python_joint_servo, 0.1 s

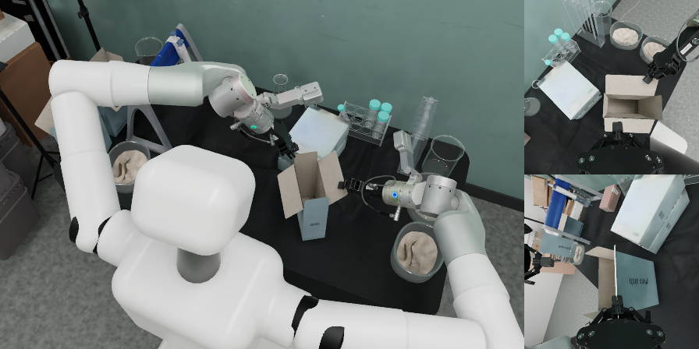R joints 85 72 -95 -99 118 51 17, 417 -150 233, 17 80 -58, 38 -59 -71, 1. L joints -114 39 101 -108 -128 52 19, 420 -11 310, 32 -45 -83, -81 -58 0, 0. Camera -250 -233 1255, 50 23 -83, 42 -91 0
right.servo_j([1.481, 1.259, -1.666, -1.736, 2.068, 0.887, 0.290])
right.gripper.move(0.001)
left.servo_j([-1.990, 0.680, 1.771, -1.878, -2.234, 0.903, 0.339])
left.gripper.move(0.000)

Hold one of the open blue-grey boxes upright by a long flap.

right.servo_j([1.476, 1.258, -1.669, -1.721, 2.047, 0.888, 0.310])
right.gripper.move(0.000)
left.servo_j([-1.996, 0.614, 1.770, -1.839, -2.258, 0.918, 0.346])
